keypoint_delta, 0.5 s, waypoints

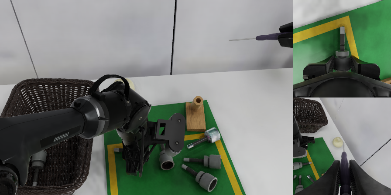R 211 247 378, -73 45 51, 35 -39 85, 10. L -12 555 388, 9 96 27, 14 -28 95, 32. Camera 583, 0 71 71, 100 0 0

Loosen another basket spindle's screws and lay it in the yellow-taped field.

R500500500504496509496504491 L499501501500497510496503486
